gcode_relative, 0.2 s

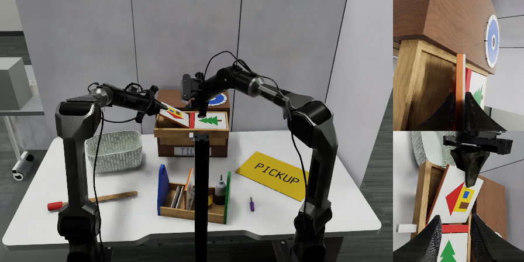R 364 18 332, 54 54 -64, 75 3 66, 29. L 460 105 257, 41 -78 -47, 11 -47 87, 8. Camera -657 28 870, 84 -3 -54, -4 -100 0

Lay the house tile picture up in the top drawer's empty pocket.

T1 G91 G1 X0.0 Y0.0 Z0.0 A0.0 B0.0 C0.0 S29.8
T2 G91 G1 X0.8 Y-0.2 Z-1.3 A-0.1 B-0.2 C-0.2 S0.0
